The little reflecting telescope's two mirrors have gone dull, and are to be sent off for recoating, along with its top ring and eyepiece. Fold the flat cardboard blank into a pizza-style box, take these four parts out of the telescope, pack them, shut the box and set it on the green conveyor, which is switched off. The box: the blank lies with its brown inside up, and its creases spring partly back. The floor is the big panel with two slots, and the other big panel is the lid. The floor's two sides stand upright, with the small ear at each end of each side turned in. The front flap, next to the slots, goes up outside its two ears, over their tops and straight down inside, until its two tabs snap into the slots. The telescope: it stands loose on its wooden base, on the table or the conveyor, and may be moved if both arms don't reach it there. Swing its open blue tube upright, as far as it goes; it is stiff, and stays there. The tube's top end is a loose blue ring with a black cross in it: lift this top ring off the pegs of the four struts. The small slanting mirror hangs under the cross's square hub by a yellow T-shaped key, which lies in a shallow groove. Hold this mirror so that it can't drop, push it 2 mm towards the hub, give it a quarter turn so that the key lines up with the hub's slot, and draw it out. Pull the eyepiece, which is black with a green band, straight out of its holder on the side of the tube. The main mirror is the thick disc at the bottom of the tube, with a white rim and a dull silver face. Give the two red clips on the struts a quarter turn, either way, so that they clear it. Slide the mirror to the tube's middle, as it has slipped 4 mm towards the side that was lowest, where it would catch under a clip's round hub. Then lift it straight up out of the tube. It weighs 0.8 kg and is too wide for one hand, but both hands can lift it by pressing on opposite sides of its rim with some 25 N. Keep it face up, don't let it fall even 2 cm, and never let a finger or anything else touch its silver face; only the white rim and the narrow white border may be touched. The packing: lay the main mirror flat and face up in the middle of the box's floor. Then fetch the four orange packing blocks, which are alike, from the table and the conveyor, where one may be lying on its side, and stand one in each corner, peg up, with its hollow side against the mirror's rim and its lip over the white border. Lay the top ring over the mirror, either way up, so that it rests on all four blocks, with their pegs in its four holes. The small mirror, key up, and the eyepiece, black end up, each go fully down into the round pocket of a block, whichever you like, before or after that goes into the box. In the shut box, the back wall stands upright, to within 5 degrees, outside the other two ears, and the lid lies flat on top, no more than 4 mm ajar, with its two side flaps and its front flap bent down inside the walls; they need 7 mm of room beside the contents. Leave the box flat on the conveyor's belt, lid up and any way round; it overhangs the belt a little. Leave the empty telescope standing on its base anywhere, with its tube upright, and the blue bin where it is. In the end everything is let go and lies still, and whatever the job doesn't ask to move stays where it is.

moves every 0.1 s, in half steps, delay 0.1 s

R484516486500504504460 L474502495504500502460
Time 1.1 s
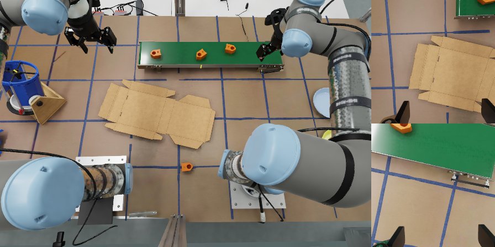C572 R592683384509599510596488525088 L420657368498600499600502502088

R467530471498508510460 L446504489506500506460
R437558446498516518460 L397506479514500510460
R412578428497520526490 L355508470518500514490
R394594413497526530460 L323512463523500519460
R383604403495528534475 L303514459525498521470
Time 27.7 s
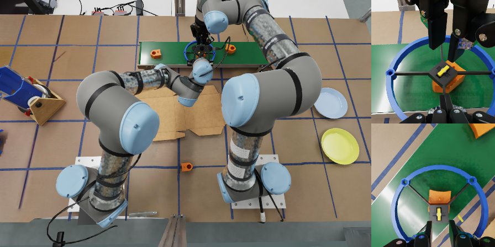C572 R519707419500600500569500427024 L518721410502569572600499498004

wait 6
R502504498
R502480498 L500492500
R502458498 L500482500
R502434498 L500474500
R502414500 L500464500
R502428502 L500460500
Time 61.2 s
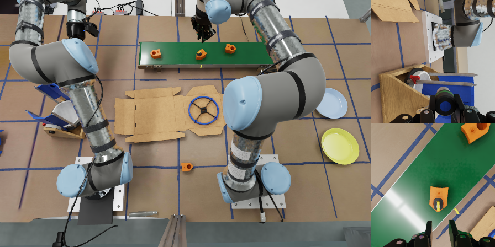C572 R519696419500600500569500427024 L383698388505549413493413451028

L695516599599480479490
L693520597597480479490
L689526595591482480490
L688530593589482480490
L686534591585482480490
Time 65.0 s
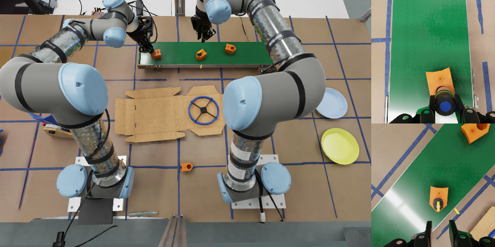C572 R519696419500600500569500427024 L455717421530595506502505400027

L504506502491500548490
L504508502491500548490
L506508502491500546490
L504510502493500536490
L504514502495500528490
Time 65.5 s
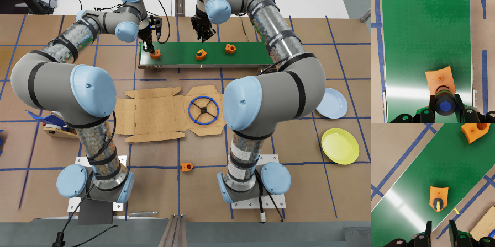C572 R519696419500600500569500427024 L456718421506600501501501400027

L502516502498500518490
L502520502498500510490
L502522502
L500522502
L500518502
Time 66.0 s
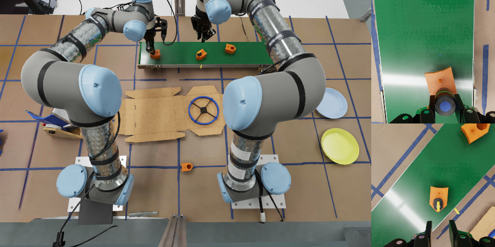C572 R519696419500600500569500427024 L456720421500600500501500400027

L500512502
L500510500
L500508500
L500506500
hold
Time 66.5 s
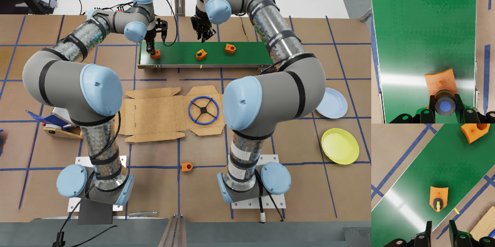C572 R519696419500600500569500427024 L456722421500600500501500400027

hold
hold
hold
hold
R476504487504488500476 L500498500500500500514
R453506475508474502476 L500498500500500500511
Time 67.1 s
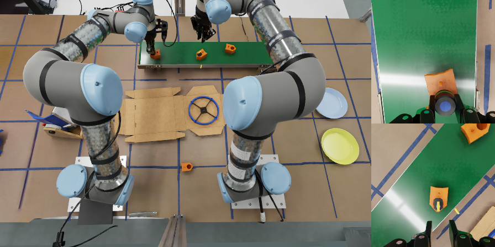C572 R518696419500600500569500428024 L456722421500600500501500400027

R407510451518450504476 L500498500500500500511
R370512430524430509490 L500498500500500500511
R340516414530416511493 L500498500500500500510
R323518403534406511500
R313518397536400513500 L500472500
